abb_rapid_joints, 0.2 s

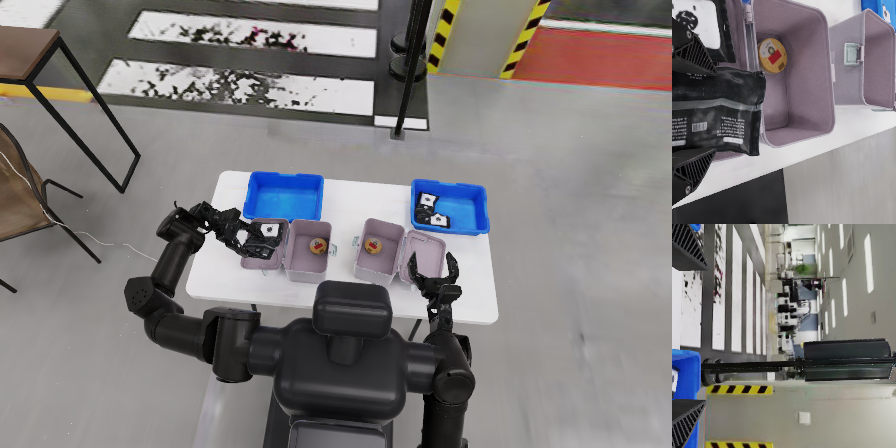R joints 41 -4 -11 -141 -14 5 9, 400 -261 302, 99 10 2, 10 -99 -4, 104. L joints -26 61 -28 -77 19 -11 -86, 407 315 170, -7 -71 -70, -99 12 -2, 65. Camera -131 18 1343, 49 3 -87, 9 -100 2
T_ROB_R: MoveAbsJ [40.6,-4.4,-11.2,-140.6,-14.0,5.1,9.2], vmax, fine, tool0;
T_ROB_R: g_MoveTo 104.2;
T_ROB_L: MoveAbsJ [-26.0,61.0,-27.7,-77.2,19.2,-11.1,-86.3], vmax, fine, tool0;
T_ROB_L: g_MoveTo 65.0;

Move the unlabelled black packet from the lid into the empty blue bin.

T_ROB_L: MoveAbsJ [-25.9,61.7,-27.3,-78.4,19.7,-10.3,-86.5], vmax, fine, tool0;
T_ROB_L: g_MoveTo 47.6;
